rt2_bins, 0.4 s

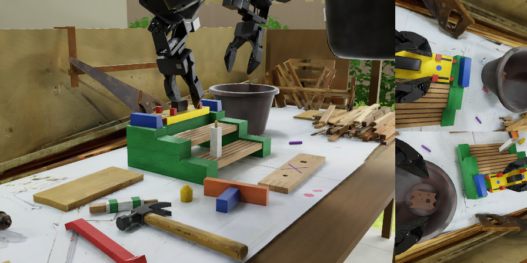R 492 -295 198, 8 33 -94, 97 -24 0, 81. L 490 -21 137, 7 -46 -88, -99 -14 0, 44. Camera -233 945 351, 56 -79 -23, -81 -58 0

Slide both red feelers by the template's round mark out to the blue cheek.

0 128 128 128 128 128 128 28 125 119 129 127 128 153 132
